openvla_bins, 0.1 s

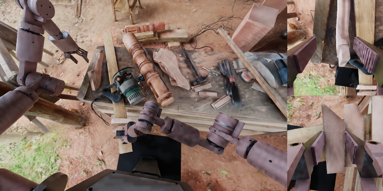R -120 228 674, -37 37 86, -4 -92 38, 33. L -366 -204 695, 6 32 94, 100 -7 -4, 61. Camera 740, -7 -39 -92

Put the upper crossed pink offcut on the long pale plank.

128 128 129 128 128 128 69 128 128 128 128 128 128 194
